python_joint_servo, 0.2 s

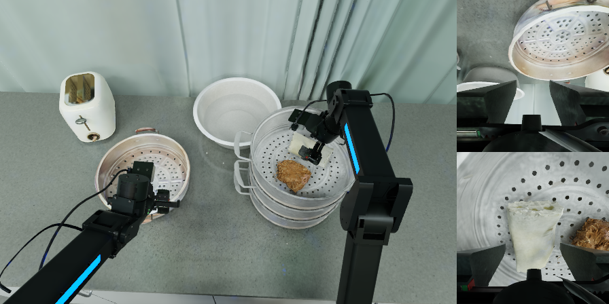R joints -4 130 123 -71 -12 -61, 490 -248 197, 17 20 -96, -86 52 -5, 83. L joints -15 73 40 -14 -7 -7, 339 188 201, 66 -5 -75, 9 100 1, 44. Camera -5 -17 949, 54 1 -84, 0 -100 -1
right.servo_j([-0.066, 2.266, 2.143, -1.241, -0.209, -1.070])
right.gripper.move(0.083)
left.servo_j([-0.259, 1.277, 0.701, -0.239, -0.117, -0.123])
left.gripper.move(0.044)

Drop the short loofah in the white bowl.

right.servo_j([-0.066, 2.257, 2.106, -1.200, -0.208, -1.069])
